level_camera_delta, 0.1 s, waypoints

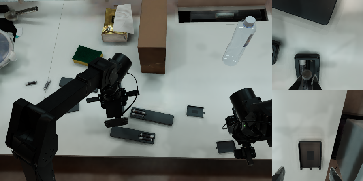R 258 805 199, 0 100 -2, 8 -2 -100, 55. L -117 813 333, -1 100 -1, -99 -1 -13, 9. Camera 864, -5 90 43, 100 6 0

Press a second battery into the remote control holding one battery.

R500500500500501501499 L498518500500500500491
